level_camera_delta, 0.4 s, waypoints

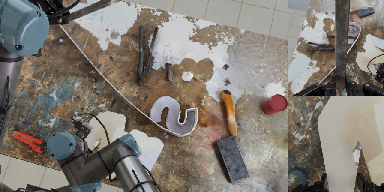R -229 1072 49, 0 100 1, 84 0 -54, 58. L -199 614 349, 24 97 -2, -6 -1 -100, 20. Camera 1174, 0 97 23, 100 0 0

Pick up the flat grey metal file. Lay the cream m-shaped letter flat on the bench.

R501537500499500500460 L500500500500500500481
